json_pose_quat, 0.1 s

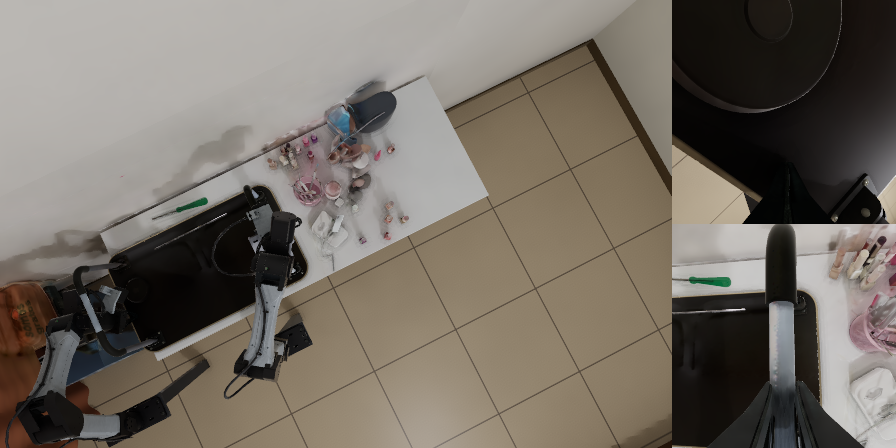R 328 -406 262, 54 10 -84, 1 -99 -11, 15. L 294 112 23, -17 -42 -89, -51 -74 44, 0. Camera 161 -524 1466, 8 -5 -100, -44 -90 1
{"right": {"position": [0.328, -0.406, 0.262], "rotation": [0.055, -0.958, 0.013, -0.281], "gripper": 0.015}, "left": {"position": [0.294, 0.112, 0.023], "rotation": [0.231, 0.932, -0.278, -0.021], "gripper": 0.000}}

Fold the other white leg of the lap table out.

{"right": {"position": [0.328, -0.427, 0.245], "rotation": [0.020, -0.967, 0.005, -0.254], "gripper": 0.011}, "left": {"position": [0.293, 0.116, 0.013], "rotation": [0.219, 0.935, -0.277, -0.027]}}
